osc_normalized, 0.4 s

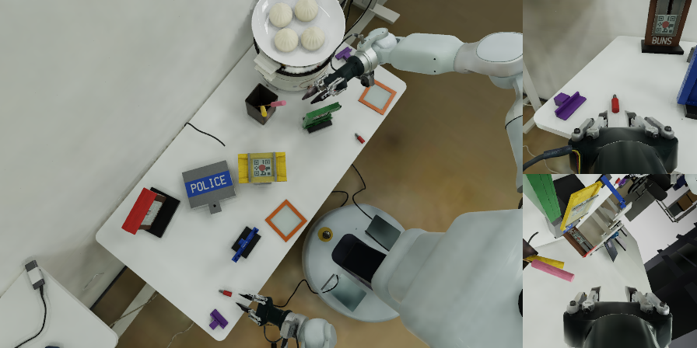R 547 -229 278, 27 96 5, -71 16 68, 42. L 348 402 32, 82 29 -49, 33 -94 0, 29. Camera 434 161 1176, 10 -13 -99, -80 -60 0

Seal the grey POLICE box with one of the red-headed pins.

[-0.020, -0.067, 0.006, 0.162, 0.103, -0.094, 0.06, 0.000, 0.002, 0.000, 0.000, 0.000, 0.000, 0.34]
